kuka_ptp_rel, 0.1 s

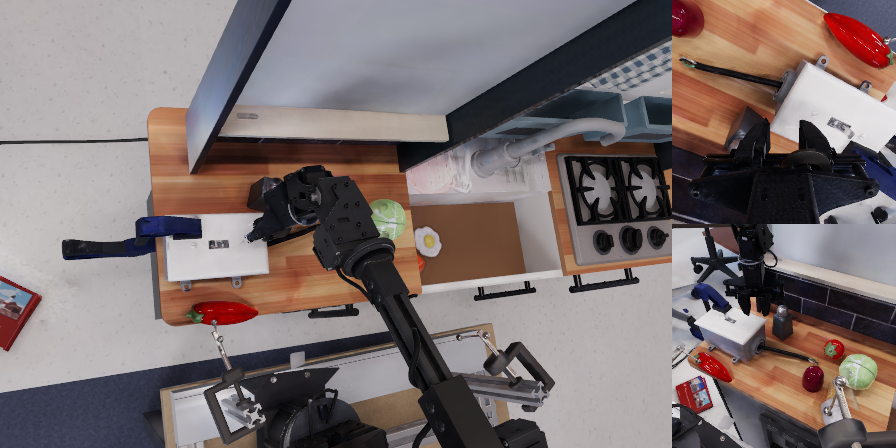R joints 8 -1 31 2 58 -21, 262 40 211, 3 4 -100, -47 88 3, 25. Camera 158 247 800, 15 -43 -89, -10 -90 42

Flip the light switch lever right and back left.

PTP_REL {A1 1.80, A2 0.29, A3 -0.08, A4 -0.13, A5 0.21, A6 2.10}
GRIP(24.2)
